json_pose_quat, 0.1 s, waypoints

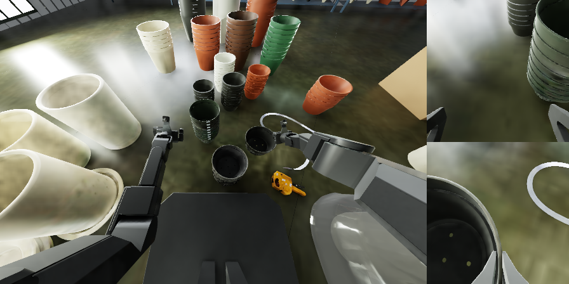R 662 -375 254, 68 16 -71, 24 -97 1, 6. L 616 268 375, 85 8 -52, 1 -99 -14, 99. Base. Camera 218 24 921, 50 1 -86, 1 -100 -1
{"right": {"position": [0.662, -0.375, 0.254], "rotation": [0.039, -0.919, -0.112, -0.376], "gripper": 0.006}, "left": {"position": [0.616, 0.268, 0.375], "rotation": [0.062, -0.870, 0.032, -0.488], "gripper": 0.099}, "base": [0.000, 0.000, 0.000]}

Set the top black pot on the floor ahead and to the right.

{"right": {"position": [0.663, -0.374, 0.251], "rotation": [0.043, -0.917, -0.117, -0.379], "gripper": 0.000}, "left": {"position": [0.615, 0.267, 0.374], "rotation": [0.063, -0.870, 0.031, -0.488]}}
